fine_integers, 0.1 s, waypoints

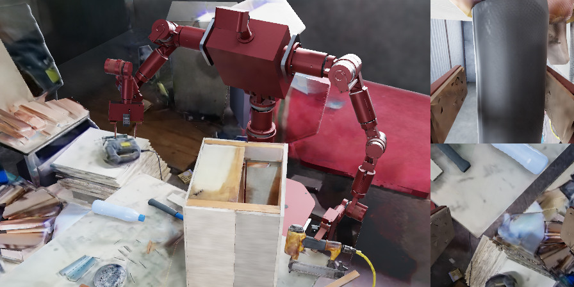R 331 -416 309, 25 2 -97, 61 -78 15, 74. L 360 460 112, 99 -9 8, 7 -6 -100, 50. Camera 1680 739 1450, -73 -39 -56, -47 88 0
33120,-41616,30910,28739,10204,3796,7396,36039,46025,11223,-11501,11931,-13587,5046

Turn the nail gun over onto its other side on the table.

32929,-41419,30718,28758,10194,3775,7396,36021,45881,11221,-11551,12014,-13521,4288
